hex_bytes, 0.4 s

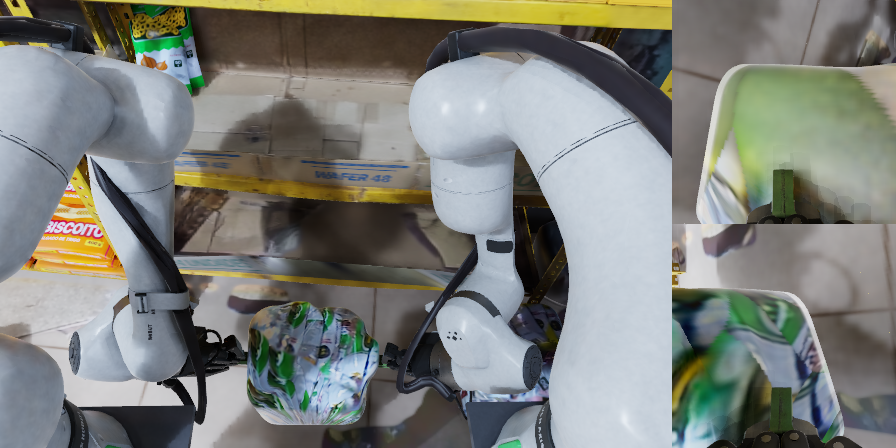R 109 1003 362, -61 74 29, 72 67 -18, 0. L -171 1006 368, 69 68 23, 64 -73 25, 0. Camera 1230, 1 82 58, 100 -1 0

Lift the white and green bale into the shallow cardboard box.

9245894708587E6801FEB7FABF15D279C7D17F8FED
